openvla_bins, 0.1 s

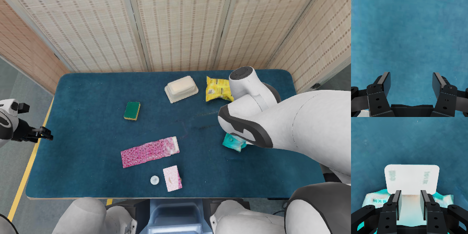R 343 47 753, 44 56 71, -53 79 -30, 25. L -544 88 693, 4 38 92, 99 -15 2, 54. Camera 864, -3 -38 -93

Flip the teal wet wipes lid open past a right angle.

125 124 123 131 124 129 196 128 128 128 128 128 128 162
